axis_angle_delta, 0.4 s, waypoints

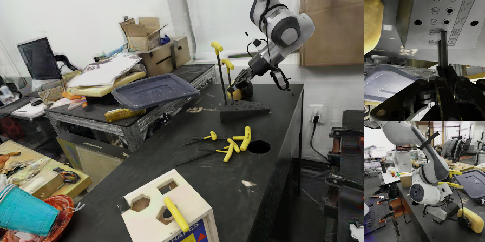R 563 -263 105, 75 29 -59, -36 93 0, 10. Camera 231 539 463, 54 -70 -47, -84 -50 -22

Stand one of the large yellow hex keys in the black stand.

position: 0.3 0.2 -0.3; rotation: -0.08 -0.95 0.29 0.2; gripper: 0.0
